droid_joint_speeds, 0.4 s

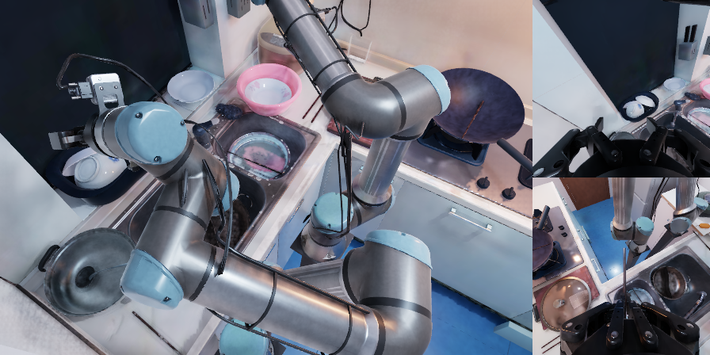R joints -117 -91 -74 -124 90 0, 291 -513 603, -29 14 -95, 45 89 0, 5. L joints -69 -52 -98 -69 70 -138, 393 127 813, 81 -6 -59, -33 -87 -36, 88. Camera -127 299 1315, 32 -46 -83, -82 -57 0

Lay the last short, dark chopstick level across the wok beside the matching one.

[-0.70, -0.40, 0.38, 0.02, 0.02, 0.01, 1.00, 0.00, 0.00, 0.00, 0.00, 0.00, 0.00, 0.00]
